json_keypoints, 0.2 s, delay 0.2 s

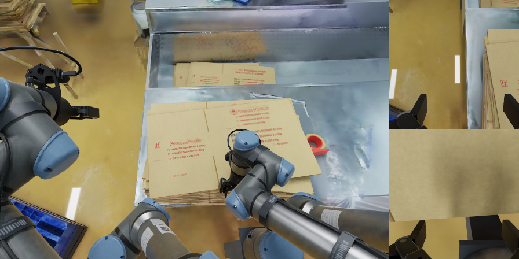R 197 -178 166, -34 -1 -94, 3 -100 0, 88. L 373 326 518, 47 1 -88, 1 -100 0, 87. Camera 10 2 1047, 49 -2 -87, -4 -100 0
{"right": {"points": [238.2, -176.9, 279.2, 195.7, -124.5, 166.3, 198.7, -232.0, 166.5]}, "left": {"points": [316.0, 325.2, 624.1, 373.0, 272.3, 518.1, 372.3, 379.8, 518.6]}}

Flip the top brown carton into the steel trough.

{"right": {"points": [254.0, -176.8, 269.1, 211.6, -124.4, 156.1, 214.3, -231.9, 156.5]}}
